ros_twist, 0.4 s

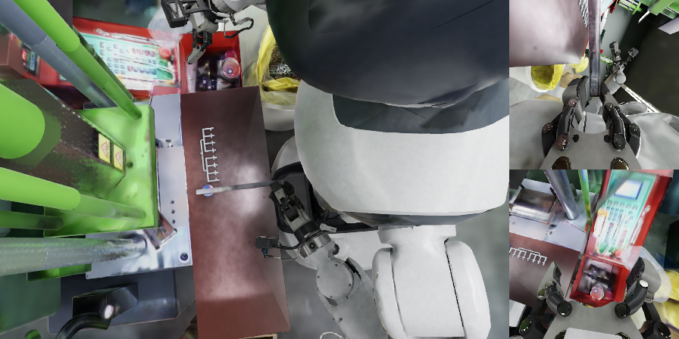R 357 -344 143, 77 22 -60, 28 -96 1, 121. L 151 39 98, 43 -89 -17, 36 -1 93, 18. Camera 217 159 937, -2 -20 -98, -100 10 0

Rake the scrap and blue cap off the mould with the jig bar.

right_twist: {linear: {x: 0.000, y: 0.000, z: 0.000}, angular: {x: 0.00, y: 0.00, z: 0.00}}
right_gripper: {position: 0.121}
left_twist: {linear: {x: -0.013, y: 0.001, z: 0.002}, angular: {x: 0.00, y: 0.00, z: 0.00}}
left_gripper: {position: 0.000}
